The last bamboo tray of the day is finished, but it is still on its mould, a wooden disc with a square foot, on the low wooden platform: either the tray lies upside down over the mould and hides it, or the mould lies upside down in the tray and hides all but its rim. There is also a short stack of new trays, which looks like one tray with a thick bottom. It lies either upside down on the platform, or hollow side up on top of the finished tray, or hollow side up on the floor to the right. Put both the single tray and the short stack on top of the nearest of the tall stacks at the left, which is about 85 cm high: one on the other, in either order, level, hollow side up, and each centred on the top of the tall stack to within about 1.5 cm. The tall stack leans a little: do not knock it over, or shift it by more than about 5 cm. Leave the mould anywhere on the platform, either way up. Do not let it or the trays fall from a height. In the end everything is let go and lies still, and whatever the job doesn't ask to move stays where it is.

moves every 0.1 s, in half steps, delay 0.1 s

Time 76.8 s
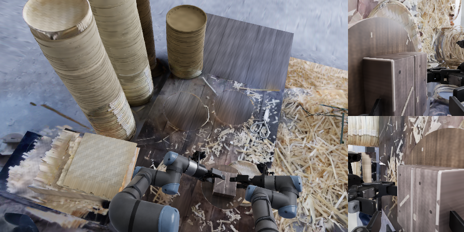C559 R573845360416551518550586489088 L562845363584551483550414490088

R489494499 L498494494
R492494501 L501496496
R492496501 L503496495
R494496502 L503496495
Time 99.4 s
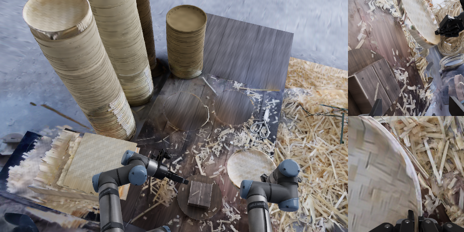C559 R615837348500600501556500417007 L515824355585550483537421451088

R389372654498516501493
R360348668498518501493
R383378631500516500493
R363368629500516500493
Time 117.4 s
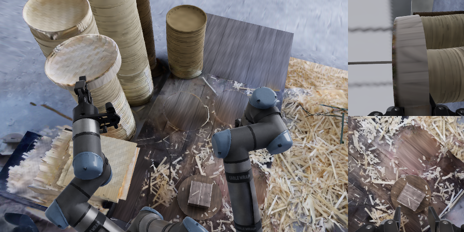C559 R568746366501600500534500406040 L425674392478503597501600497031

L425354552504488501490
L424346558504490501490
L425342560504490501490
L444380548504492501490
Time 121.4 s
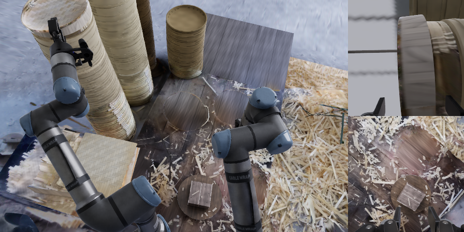C559 R568746366501600500534500406040 L394668449470500595500600500084

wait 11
L503500489
L507500477
L510500465
L511498463
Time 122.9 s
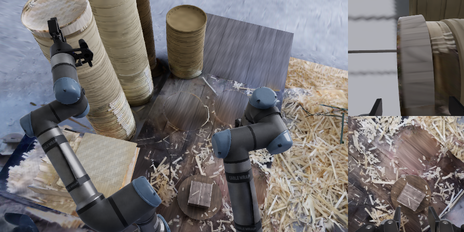C559 R568746366501600500534500406040 L394668448469500595500600500088

L512498460
L513496458
L515496455
L512496460
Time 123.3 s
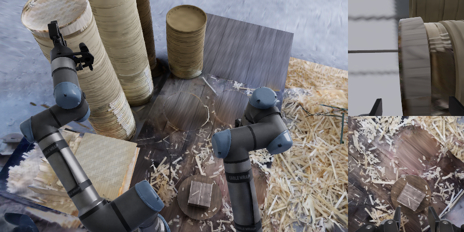C559 R568746366501600500534500406040 L395668443469500595500600500088

L510476467
L508458474
L504442486
L502426493
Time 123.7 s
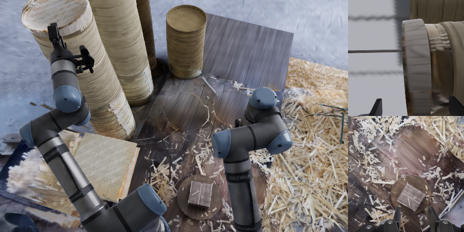C559 R568746366501600500534500406040 L397666439469500595500600500088

L497440509
L491458524
L488474535
L490484535
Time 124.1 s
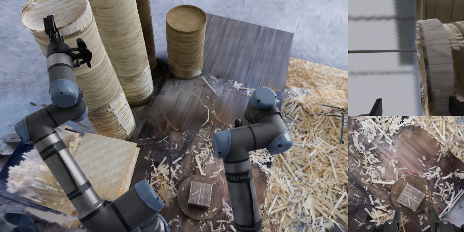C559 R568746366501600500534500406040 L397658440470499595500600500088

L487492538
L488496540
L487498542
L488500540
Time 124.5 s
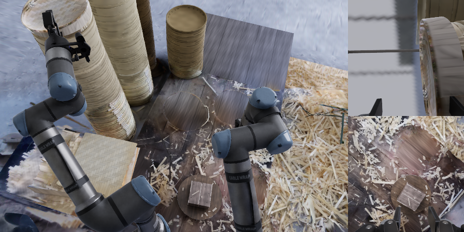C559 R568746366501600500534500406040 L395657444470499595500600500088

L488500540
L487500542
L485500545
L488500540
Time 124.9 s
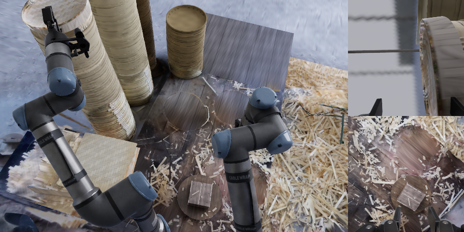C559 R568746366501600500534500406040 L394657449470499595500600500088

L491500530
L494500519
L497502509
L497502505
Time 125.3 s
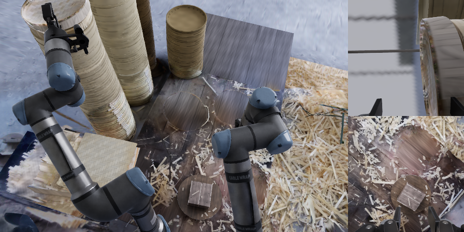C559 R568746366501600500534500406040 L392657453470499595500600501088

L510472467
L523442429
L534414392
L542392366
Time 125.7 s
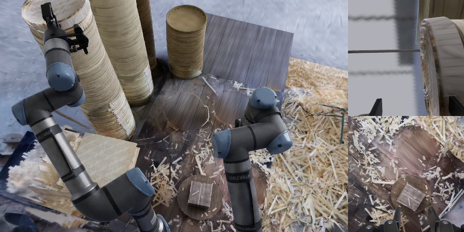C559 R568746366501600500534500406040 L393655451469500595500600500088

L536412391
L538408386
L541404381
L532424405
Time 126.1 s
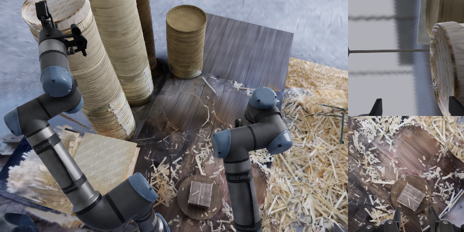C559 R568746366501600500534500406040 L397643437469500595500600500088

L523444429
L515468457
L509482476
L504490488
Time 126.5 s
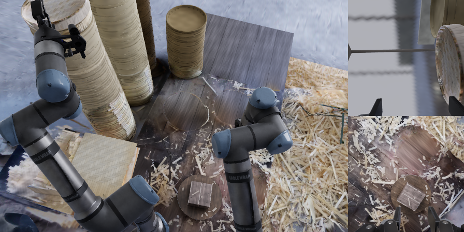C559 R568746366501600500534500406040 L400636428469500595500600500088

L504494492
L503496495
hold
hold
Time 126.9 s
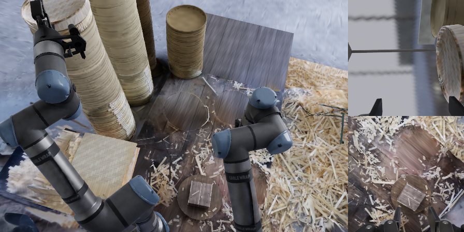C559 R568746366501600500534500406040 L401635426470500595500600500088

hold
hold
hold
hold
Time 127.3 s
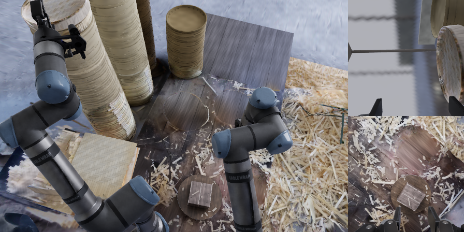C559 R568746366501600500534500406040 L401634426470500595500600500088

hold
hold
hold
hold
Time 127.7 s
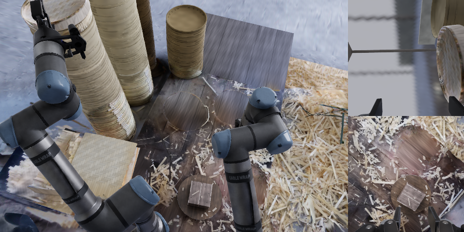C559 R568746366501600500534500406040 L401634426470499595500600501088

hold
hold
hold
hold
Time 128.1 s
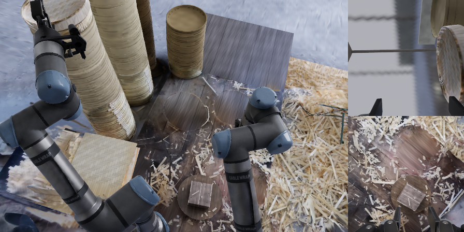C559 R568746366501600500534500406040 L401635426470499595500600500088

done
